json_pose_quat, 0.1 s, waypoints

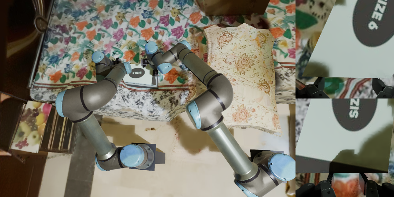R 588 300 98, -1 11 -99, 99 13 0, 49. L 578 578 86, 4 -10 -99, -92 -40 0, 88. Camera -6 -6 1372, 28 26 -92, 7 -97 -25
{"right": {"position": [0.588, 0.300, 0.098], "rotation": [0.042, -0.657, -0.752, -0.037], "gripper": 0.049}, "left": {"position": [0.578, 0.578, 0.086], "rotation": [0.031, 0.835, -0.547, 0.046], "gripper": 0.088}}

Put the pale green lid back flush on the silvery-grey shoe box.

{"right": {"position": [0.584, 0.304, 0.096], "rotation": [0.044, -0.654, -0.755, -0.038], "gripper": 0.048}, "left": {"position": [0.579, 0.575, 0.084], "rotation": [0.036, 0.832, -0.552, 0.051], "gripper": 0.087}}
